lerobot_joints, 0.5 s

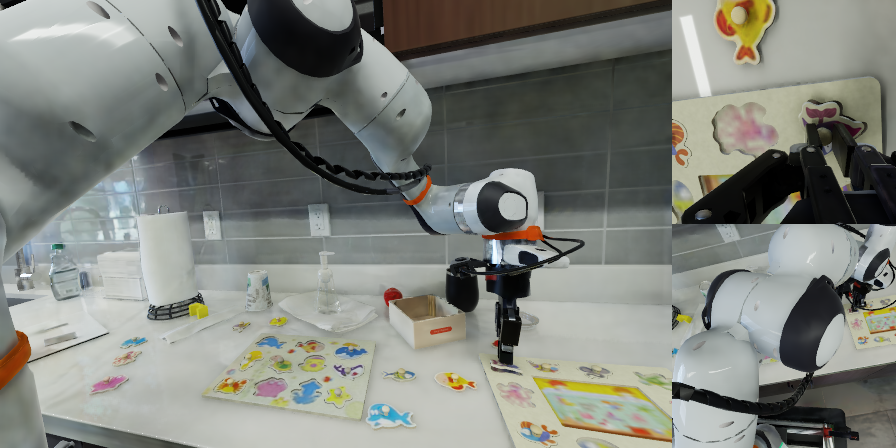R joints -17 47 -18 -86 11 120 50, 555 -356 31, -20 4 -98, 98 5 -20, 13. Camera -8 -313 352, 88 46 -11, 46 -89 -7
{"j1.pos": -17.4, "j2.pos": 47.5, "j3.pos": -17.6, "j4.pos": -86.0, "j5.pos": 10.7, "j6.pos": 120.4, "j7.pos": 49.9, "grip.pos": 15}

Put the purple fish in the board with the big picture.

{"j1.pos": -17.4, "j2.pos": 48.7, "j3.pos": -17.6, "j4.pos": -84.3, "j5.pos": 11.0, "j6.pos": 119.9, "j7.pos": 50.7, "grip.pos": 31}
